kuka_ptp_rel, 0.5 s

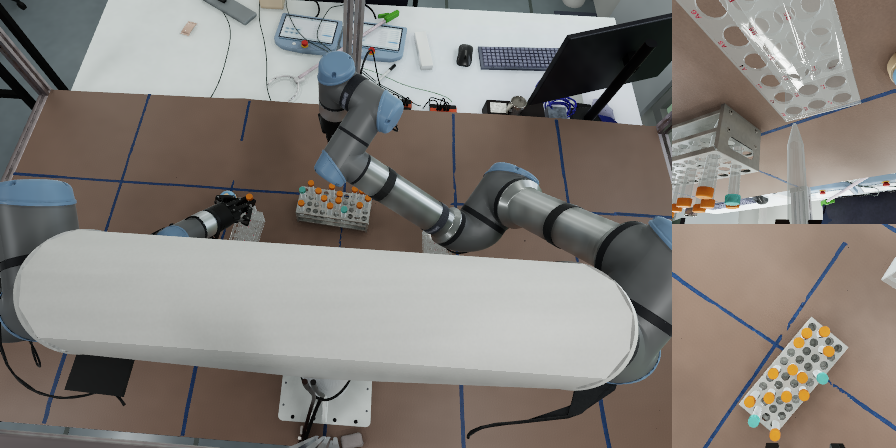R joints 45 -16 89 -127 119 111, 523 18 397, 2 0 -100, -83 -56 -1, 36. L joints -25 -89 -109 -159 -69 -217, 459 280 184, 71 -44 -56, 54 84 2, 15. Camera -151 -27 1394, 42 3 -91, 7 -100 0

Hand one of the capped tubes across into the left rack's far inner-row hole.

R: PTP_REL {A1 -1.51, A2 -2.60, A3 0.51, A4 2.61, A5 -1.07, A6 19.63}
L: PTP_REL {A1 0.95, A2 -1.26, A3 4.06, A4 -2.82, A5 0.84, A6 -0.21}
L: GRIP(0.0)
